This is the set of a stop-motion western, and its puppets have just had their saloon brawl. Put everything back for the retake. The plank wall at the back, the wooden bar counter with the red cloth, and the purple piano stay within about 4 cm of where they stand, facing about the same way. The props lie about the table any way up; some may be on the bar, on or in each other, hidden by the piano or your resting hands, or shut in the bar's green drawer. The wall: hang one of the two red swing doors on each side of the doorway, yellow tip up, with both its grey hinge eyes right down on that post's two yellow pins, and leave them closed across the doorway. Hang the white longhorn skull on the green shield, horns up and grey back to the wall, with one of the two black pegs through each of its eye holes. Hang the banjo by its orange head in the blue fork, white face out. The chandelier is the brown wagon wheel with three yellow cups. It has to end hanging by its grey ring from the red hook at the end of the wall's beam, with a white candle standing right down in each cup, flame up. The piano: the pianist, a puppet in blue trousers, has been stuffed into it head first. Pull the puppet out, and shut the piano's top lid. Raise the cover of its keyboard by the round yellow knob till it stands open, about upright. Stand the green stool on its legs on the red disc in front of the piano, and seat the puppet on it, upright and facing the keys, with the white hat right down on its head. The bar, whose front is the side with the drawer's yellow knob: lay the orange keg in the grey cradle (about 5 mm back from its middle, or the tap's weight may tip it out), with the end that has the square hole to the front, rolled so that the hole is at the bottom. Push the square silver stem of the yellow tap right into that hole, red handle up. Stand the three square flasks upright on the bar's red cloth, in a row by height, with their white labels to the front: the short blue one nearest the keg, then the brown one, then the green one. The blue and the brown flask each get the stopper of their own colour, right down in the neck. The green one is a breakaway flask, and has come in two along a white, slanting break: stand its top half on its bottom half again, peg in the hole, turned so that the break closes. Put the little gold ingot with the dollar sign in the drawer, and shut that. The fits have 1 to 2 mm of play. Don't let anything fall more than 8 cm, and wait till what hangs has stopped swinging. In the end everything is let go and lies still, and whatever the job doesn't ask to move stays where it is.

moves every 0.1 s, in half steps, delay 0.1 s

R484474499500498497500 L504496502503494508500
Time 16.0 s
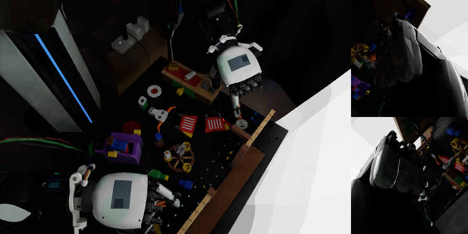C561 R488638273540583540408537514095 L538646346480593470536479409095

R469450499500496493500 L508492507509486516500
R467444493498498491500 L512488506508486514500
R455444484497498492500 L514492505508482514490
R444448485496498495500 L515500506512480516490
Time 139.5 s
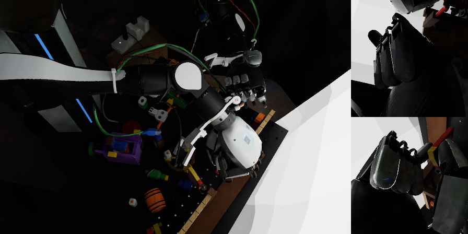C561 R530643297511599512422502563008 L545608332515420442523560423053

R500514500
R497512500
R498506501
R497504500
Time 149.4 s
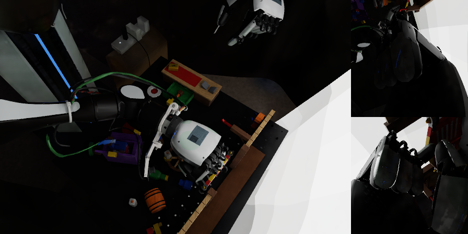C561 R520646294553585498428546551000 L535616379418552478528503404053

hold
R478484511 L491498494493492490500
R456466518502498499500 L482496489487484482500
R466470515 L480498497490486487500
R456468495502494496500 L479514506499482486496
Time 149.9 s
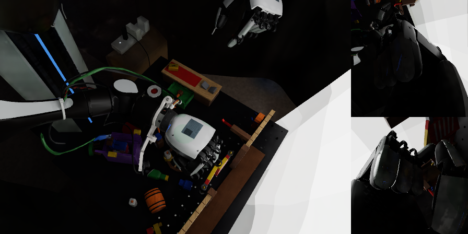C561 R517643298553585500426545550000 L533615376423556471532495405053

R441466482503490498500 L478524501503476480500
R447474480502492499500 L478520501502482486500
R444470469 L474522502504484489500
R437468467502498499500 L480528500506478485500
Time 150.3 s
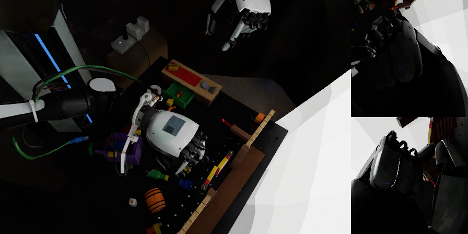C561 R508638296554584504425546547000 L529618374433564462542491410053

R438468471502494499500 L477528500508478487500
R433468461 L472528499510480490493
R430466457 L475530496510480487493
R426464458499500498500 L474530495510480487495
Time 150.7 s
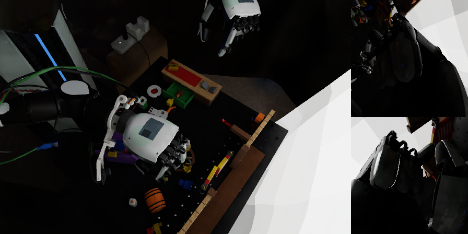C561 R498632292554584507423546545000 L526622373446572457554490416050

R449474469 L479522498506486495500
R446476465 L480522497508488494495
R439472466499504498500 L481528494510482490495
R429468463 L473534491512480489500
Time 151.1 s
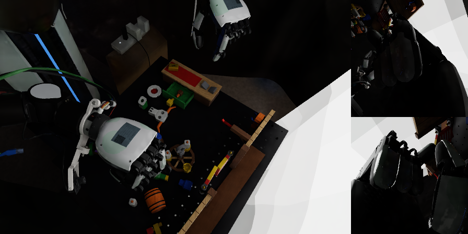C561 R488627288554584507423546544000 L523627372455577454562490423045

R449476466 L474524492508490494500
R448476464499506498500 L474526492509490496494
R439474466498506497500 L477532490510482493494
R429470466498506497500 L465540484512480493500
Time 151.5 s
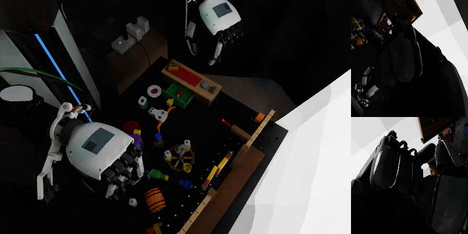C561 R479623283556583506424547545000 L520631371466583455570491430040

R447480467497506500500 L466530485509492496500
R446480465497508500500 L465530484509492498494
R437478467497508500500 L472536486512486496494
R429474466497508500500 L467542483515482494500
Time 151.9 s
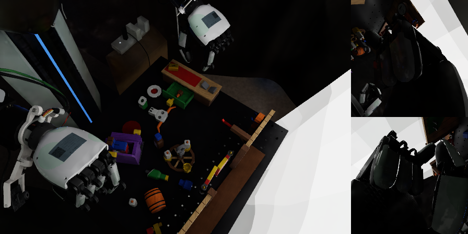C561 R469619278556582504426549546000 L516637370475587458577492437035

R447480470500508500500 L467532483510492497500
R443490468498510504500 L462534479512492499494
R437500470498508507500 L467540483516488498494
R435504474499508508500 L464542479516488498500
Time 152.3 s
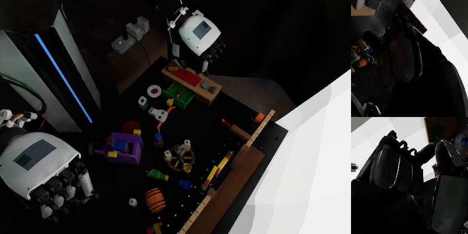C561 R459616273556583501428548549000 L513642368483591464583494445030

R449502473498508507500 L466532478510496500500
R474498485 L467532480512494499500
R490500493 L474534485516490498500
L474536485514492499500
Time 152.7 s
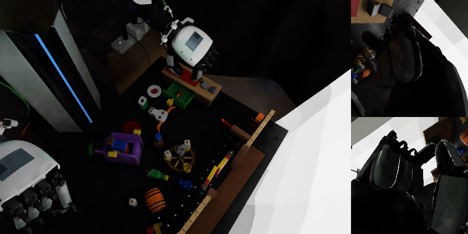C561 R451616269553585498428547552000 L509648367488595471587496451028

L476530481510496500500
L482526486509496498500
L487522490509498498500
L488522494507498500500
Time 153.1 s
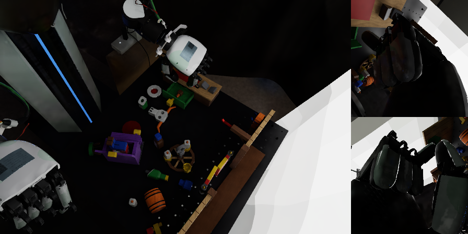C561 R451616269553585498428547551000 L506652365490597477589498455028

L490522493506498501500
L492522496507498500500
L492518496507498500500
L493512498
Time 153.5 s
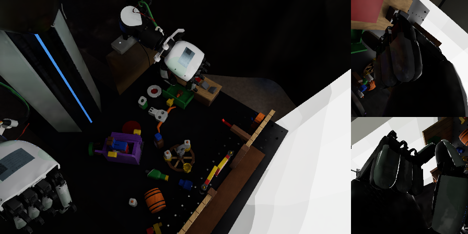C561 R451616270553585498428546551000 L505655364491598481590499457028

L495506496
L497504500
hold
hold
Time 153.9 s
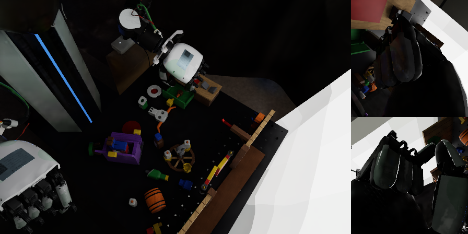C561 R451616270553585498428546551000 L504656364491598482590500457028

L499514498
L498524497500502500500
L496528498
L494526499
L494522499500502500500
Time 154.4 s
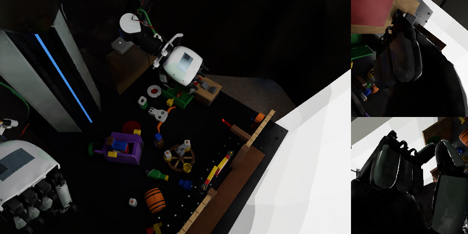C561 R451616270553585498428546551000 L504659364492598482590500456028

L496520498
L497520500
L497520500
L497514500
